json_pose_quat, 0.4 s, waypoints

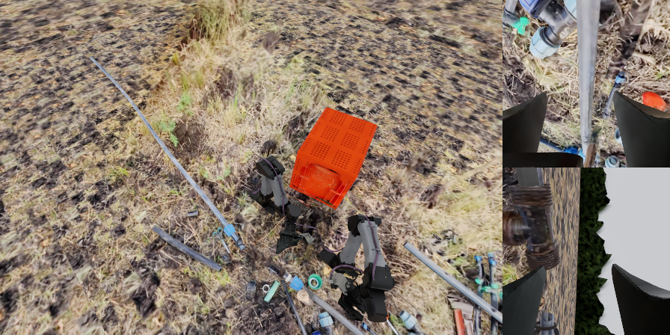R 215 27 189, 84 54 -3, -1 7 100, 68. L 196 393 212, 34 -9 -94, -93 -19 -32, 66. Camera 557 176 1324, -42 -42 -81, -71 70 0
{"right": {"position": [0.215, 0.027, 0.189], "rotation": [0.351, 0.324, 0.641, 0.601], "gripper": 0.068}, "left": {"position": [0.196, 0.393, 0.212], "rotation": [0.076, -0.756, 0.630, -0.162], "gripper": 0.066}}

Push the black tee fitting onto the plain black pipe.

{"right": {"position": [0.211, 0.026, 0.188], "rotation": [0.348, 0.321, 0.645, 0.600]}, "left": {"position": [0.199, 0.394, 0.220], "rotation": [0.086, -0.747, 0.637, -0.170], "gripper": 0.067}}
